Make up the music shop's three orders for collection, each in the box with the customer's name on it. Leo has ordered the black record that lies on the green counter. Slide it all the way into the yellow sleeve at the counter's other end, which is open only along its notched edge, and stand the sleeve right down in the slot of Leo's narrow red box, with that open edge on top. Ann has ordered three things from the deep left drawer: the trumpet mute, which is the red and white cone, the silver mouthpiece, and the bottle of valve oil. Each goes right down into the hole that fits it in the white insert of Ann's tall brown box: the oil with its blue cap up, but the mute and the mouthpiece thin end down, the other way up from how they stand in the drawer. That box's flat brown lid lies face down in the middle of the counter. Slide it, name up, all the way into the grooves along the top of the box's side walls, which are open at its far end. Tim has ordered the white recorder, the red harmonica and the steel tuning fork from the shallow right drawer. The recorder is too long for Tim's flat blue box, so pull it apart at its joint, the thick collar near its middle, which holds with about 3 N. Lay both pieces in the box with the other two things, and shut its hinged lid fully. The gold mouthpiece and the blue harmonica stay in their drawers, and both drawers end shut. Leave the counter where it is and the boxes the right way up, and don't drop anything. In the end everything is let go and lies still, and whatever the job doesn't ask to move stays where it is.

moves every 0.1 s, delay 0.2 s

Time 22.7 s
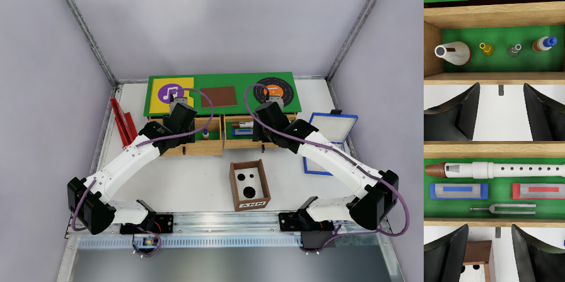C560 R547692373495571570600503504055 L469691370498571571600501502055

R505498501
R503499501
hold
hold
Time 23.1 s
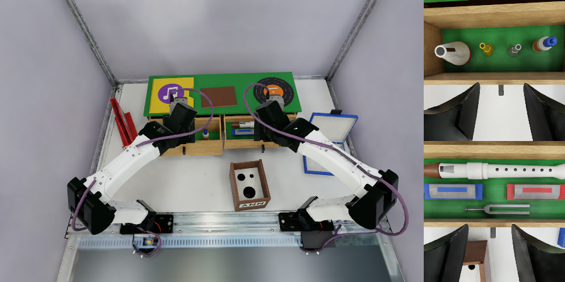C560 R549691373498571570600500503055 L469691370498571571600501502055

hold
hold
R503499498496507504500
R506498497493514507500
R508496498491521511483
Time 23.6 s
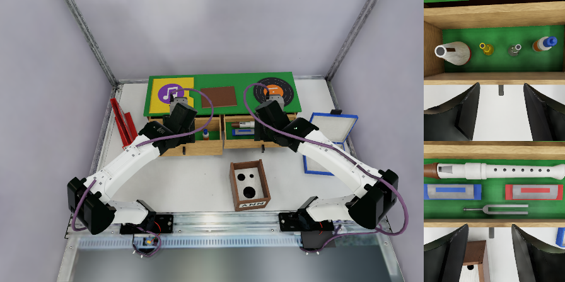C560 R549691373499572570600499503055 L469691370498571571600501502055

R508496498490525513483
R508498499489526514487
R508500500489527515500
R509503500488527515500
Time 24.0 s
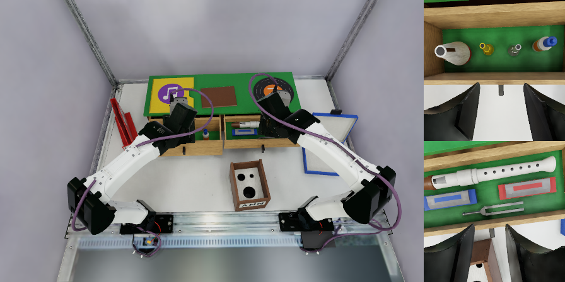C560 R552688376507576565598507482039 L469691370498571571600501502055

R509506499488527516500
R508508498488526516500
R506510498488526516500
R505511498489526516500
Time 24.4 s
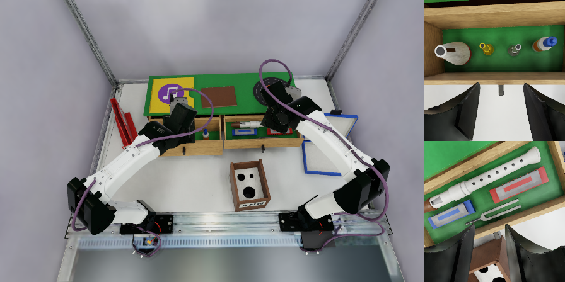C560 R557688378514582556589515456038 L469691370498571571600501502055

R504511499489526515500
R503512498489526515500
R503512498489525515500
R502513498489525516500
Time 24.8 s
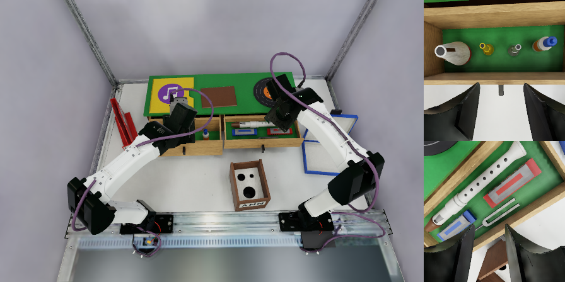C560 R560690380517588545573519435038 L469691370498571571600501502055

R502514498489526516500
R501513498490526516500
R499514498490526515500
R499514497489526515500
